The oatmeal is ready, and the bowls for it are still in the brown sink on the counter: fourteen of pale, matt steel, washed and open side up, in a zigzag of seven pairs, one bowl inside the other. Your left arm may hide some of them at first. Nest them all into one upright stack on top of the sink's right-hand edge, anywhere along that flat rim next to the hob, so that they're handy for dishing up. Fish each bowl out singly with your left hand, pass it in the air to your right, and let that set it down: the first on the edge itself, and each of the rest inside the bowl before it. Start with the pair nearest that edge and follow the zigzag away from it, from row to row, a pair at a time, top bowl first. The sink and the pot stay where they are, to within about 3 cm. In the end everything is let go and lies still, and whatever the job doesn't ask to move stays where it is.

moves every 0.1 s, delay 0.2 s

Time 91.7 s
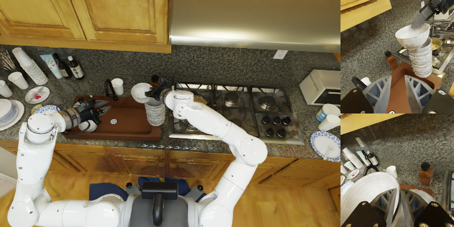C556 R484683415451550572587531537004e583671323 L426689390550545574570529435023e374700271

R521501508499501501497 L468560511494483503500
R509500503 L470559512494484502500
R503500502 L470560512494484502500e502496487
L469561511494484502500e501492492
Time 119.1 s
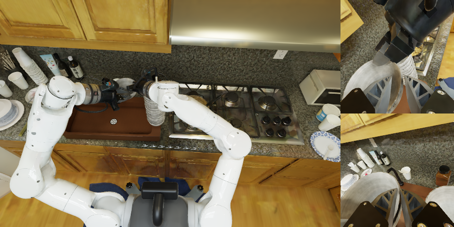C556 R460666407446551567584534542002e565665329 L458666389559561553543531415023e386668293

R513501505 L464490485500491499500e492498473
R525501511 L464499488500490500500
R533501514e521513499 L475506491499492500500
R544502518501500500499e526514496 L489507495499496500500
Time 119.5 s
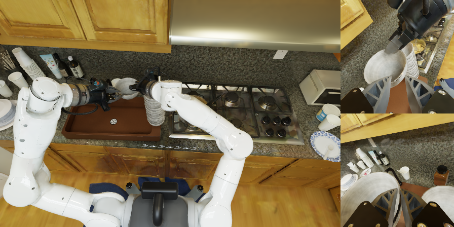C556 R466667409446551567584534543002e569667328 L446660385554560559552532421023e384667288

R547501519 L498504497
R546501519 L501503499e502493491
R541501517 L500502500e503491490
R529499512501501501499 L498503500
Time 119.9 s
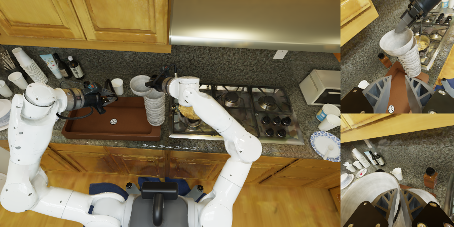C556 R484669416446551567584533543002e578671327 L444662383552560560555531422023e383669285

R520499509 L500503500
R508499503e506496494 L502499498
R502498501e503494495
R501498500
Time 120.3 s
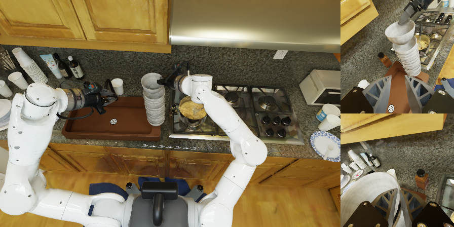C556 R493669420446550568584533543002e582674325 L443663383551561560555531422023e383667283

hold
hold
R499498500
hold
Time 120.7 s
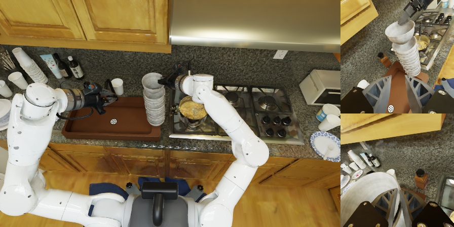C556 R493669420446550568584533542002e583673324 L443662383551561560555531422023e383667282

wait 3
R499507500
R499514501499499499499
R500523501498499498499
R501526502498499497499
